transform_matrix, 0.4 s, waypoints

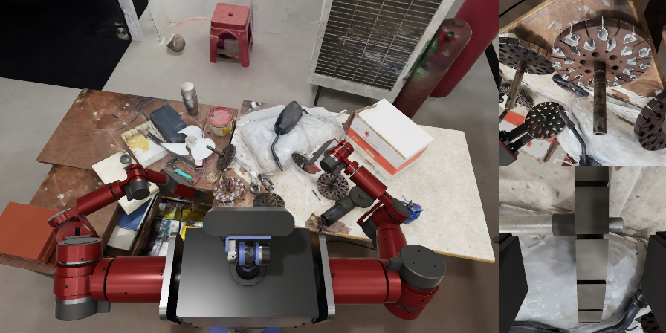R 573 -287 140, 39 22 -89, -74 65 -16, 51. L 403 204 173, 13 -64 -75, 67 62 -42, 77. Camera -141 4 1255, 52 -1 -85, 0 -100 1
right matrix: -0.548 -0.741 0.387 0.573 -0.725 0.652 0.222 -0.287 -0.417 -0.159 -0.895 0.140; gripper: 0.051
left matrix: -0.736 0.665 0.128 0.403 0.448 0.620 -0.644 0.204 -0.508 -0.416 -0.754 0.173; gripper: 0.077

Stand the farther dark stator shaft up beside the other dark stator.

right matrix: -0.548 -0.742 0.385 0.584 -0.725 0.652 0.224 -0.278 -0.417 -0.156 -0.895 0.113; gripper: 0.050
left matrix: -0.735 0.666 0.128 0.403 0.449 0.619 -0.645 0.204 -0.509 -0.416 -0.753 0.173; gripper: 0.078
